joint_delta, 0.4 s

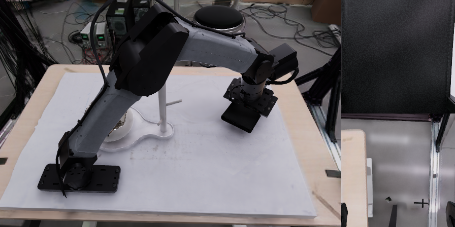R joints -13 77 99 -84 -6 -10, 273 -446 318, 47 0 -88, -2 -100 -1, 98. L joints -67 130 105 -44 -11 -30, 237 -69 52, 32 -24 -92, -58 -82 2, 89. Camera -223 165 563, 63 1 -77, 3 -100 1

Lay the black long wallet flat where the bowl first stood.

L468579571496463430495
